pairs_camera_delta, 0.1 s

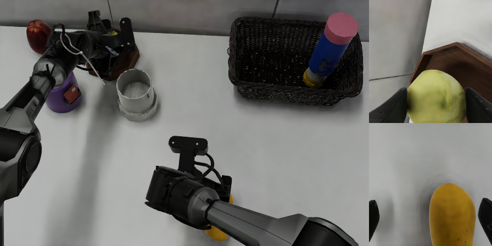R 32 126 906, 27 11 96, 96 6 -28, 99. L -168 -184 1036, 21 -20 96, 16 97 17, 53. Camera 951, 0 -41 -91

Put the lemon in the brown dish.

R: position x=+15 y=+6 z=-12 rotation rx=-5.4 ry=+0.3 rz=+4.3 grip=+1 | L: position x=-2 y=+1 z=+15 rotation rx=+1.5 ry=-0.4 rz=+0.1 grip=-15
